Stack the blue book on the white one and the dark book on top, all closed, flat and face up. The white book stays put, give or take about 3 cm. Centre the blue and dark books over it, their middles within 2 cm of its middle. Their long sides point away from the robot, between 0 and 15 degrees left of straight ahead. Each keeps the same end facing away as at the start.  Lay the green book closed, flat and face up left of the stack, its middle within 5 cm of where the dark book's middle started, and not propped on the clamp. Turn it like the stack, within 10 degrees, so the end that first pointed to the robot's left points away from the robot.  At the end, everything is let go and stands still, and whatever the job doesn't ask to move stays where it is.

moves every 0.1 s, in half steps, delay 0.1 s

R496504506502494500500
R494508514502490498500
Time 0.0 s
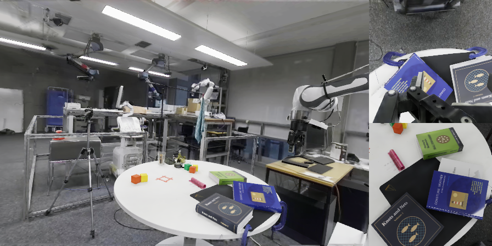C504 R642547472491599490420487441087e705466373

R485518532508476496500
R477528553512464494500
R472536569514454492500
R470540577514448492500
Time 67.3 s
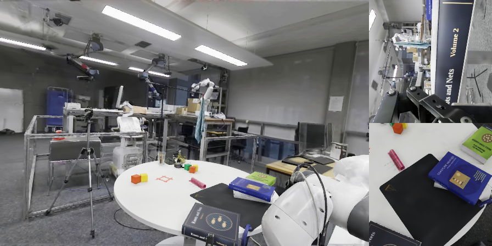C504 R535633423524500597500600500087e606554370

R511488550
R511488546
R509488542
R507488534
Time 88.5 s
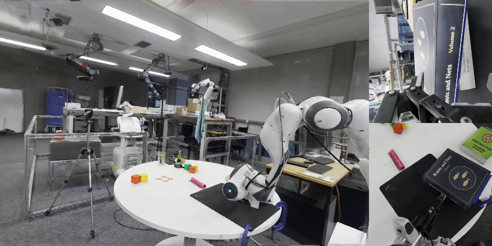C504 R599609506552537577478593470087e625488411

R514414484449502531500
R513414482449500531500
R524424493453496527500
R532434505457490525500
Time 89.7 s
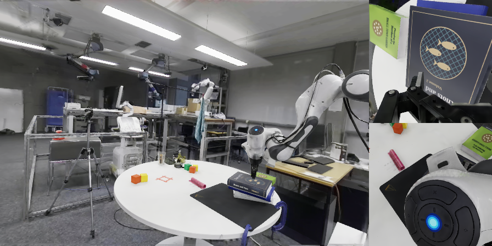C504 R616589519527581552466559426087e662466415

R548504561488476502500
R556502570486474502500
R548502561490480502500
R550504565490478502500
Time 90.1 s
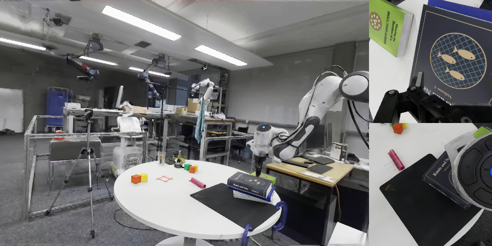C504 R624588527519585550473553420087e665466418

R548508569490476500500
R554510579488474500500
R546512569492478500500
R546514577492476500500
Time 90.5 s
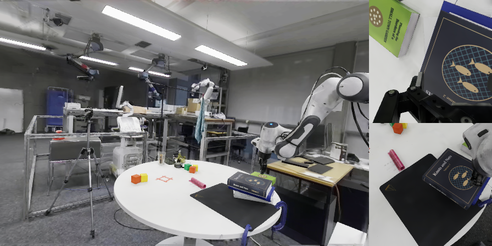C504 R632588534512588546480548414087e667466421

R544516583492474500500
R549516593492472498500
R538516581496478498500
R540520583500476498500
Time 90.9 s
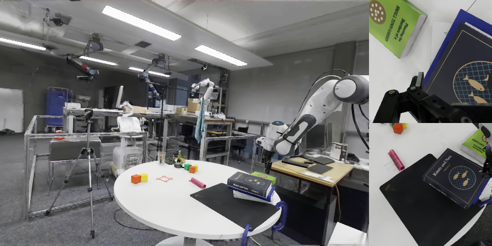C504 R640588543506590543488543411087e669468425

R542526585500474498500
R551528593500470500500
R559534598504470500500
R561538600508468500500
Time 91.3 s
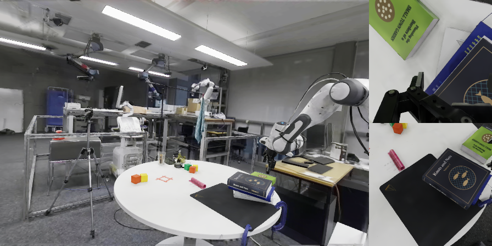C504 R648589551500590543499543410087e672470431

R559542596510468500500
R557546594514468500500
R557550594516468500500
R553550591518468502500
